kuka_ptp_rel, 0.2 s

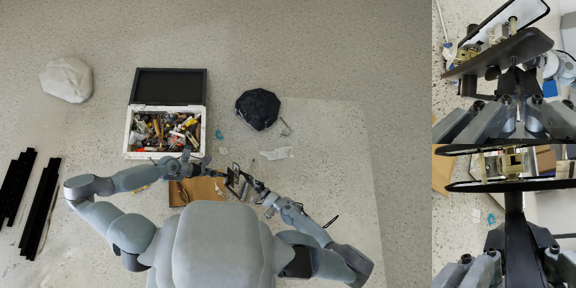R joints -75 38 -16 85 -57 14 33, 329 -142 175, 65 71 -26, 31 6 95, 22. L joints 23 -36 57 -101 -106 24 14, 306 -36 267, 1 -89 -46, -26 -45 86, 2. Camera 60 12 1502, 31 1 -95, 6 -100 1

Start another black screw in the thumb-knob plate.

R: GRIP(0.0)
L: PTP_REL {A1 -0.16, A2 -0.40, A3 0.00, A4 0.40, A5 -0.12, A6 0.09, A7 -0.06}
L: GRIP(0.0)
